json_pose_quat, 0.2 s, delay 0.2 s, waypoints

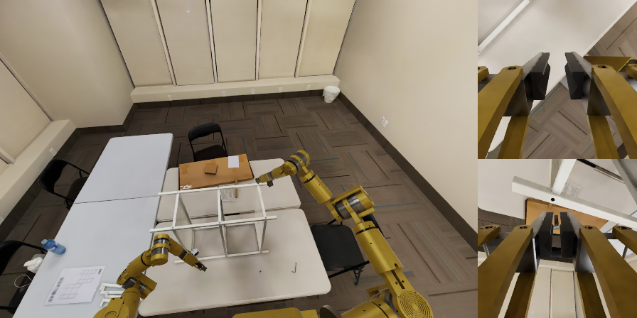R 681 -111 566, 53 21 -82, -37 93 0, 8. L 323 245 300, -4 -32 -95, -65 -71 26, 17. Camera -43 52 1480, 70 -5 -71, -9 -100 -2
{"right": {"position": [0.681, -0.111, 0.566], "rotation": [0.293, -0.177, 0.938, 0.056], "gripper": 0.008}, "left": {"position": [0.323, 0.245, 0.300], "rotation": [0.157, 0.924, -0.348, 0.038], "gripper": 0.017}}

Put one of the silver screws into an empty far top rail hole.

{"right": {"position": [0.681, -0.113, 0.551], "rotation": [0.291, -0.176, 0.939, 0.054], "gripper": 0.000}, "left": {"position": [0.324, 0.247, 0.300], "rotation": [0.157, 0.923, -0.349, 0.038]}}
